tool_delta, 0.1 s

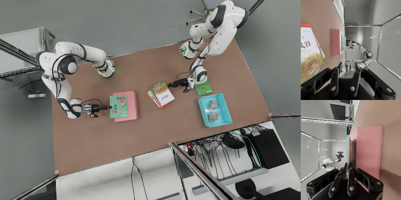R -400 1033 139, 98 16 9, -16 99 -4, 7. L 183 930 339, -98 0 -20, 0 -100 0, 45. Camera 1167, 0 98 20, 100 0 0

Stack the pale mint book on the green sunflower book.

R491461497505499503493 L500500500500500500499
